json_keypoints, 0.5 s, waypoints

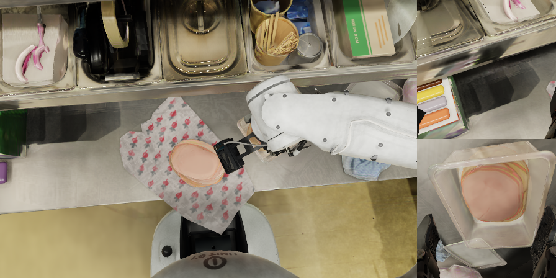R 352 -146 111, 3 -10 -99, 93 36 0, 91. L 356 455 307, 90 -35 -28, -36 -93 0, 120. Camera 241 0 762, 17 -2 -99, -9 -100 0
{"right": {"points": [348.2, -134.2, 230.3, 300.3, -165.6, 111.1, 404.4, -125.9, 110.9]}, "left": {"points": [248.3, 496.3, 339.8, 330.6, 389.3, 306.8, 381.2, 520.0, 306.5]}}

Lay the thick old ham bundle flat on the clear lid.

{"right": {"points": [347.3, -120.3, 228.9, 307.6, -164.2, 110.7, 406.6, -114.4, 110.9]}}
